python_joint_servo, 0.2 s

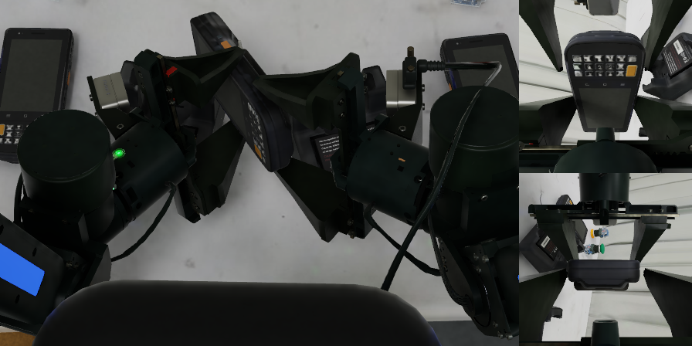R joints 19 113 47 49 -36 87, 420 4 184, 55 81 -23, 24 12 96, 82. L joints -16 123 47 68 24 -100, 464 33 168, 75 -65 -11, -23 -11 -97, 69. Camera -9 4 849, 50 1 -87, 2 -100 0
right.servo_j([0.329, 1.971, 0.825, 0.862, -0.631, 1.527])
right.gripper.move(0.082)
left.servo_j([-0.285, 2.143, 0.820, 1.194, 0.420, -1.746])
left.gripper.move(0.069)

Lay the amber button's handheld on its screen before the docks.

right.servo_j([0.329, 1.983, 0.821, 0.887, -0.625, 1.538])
right.gripper.move(0.042)
left.servo_j([-0.285, 2.143, 0.821, 1.192, 0.420, -1.745])
left.gripper.move(0.028)
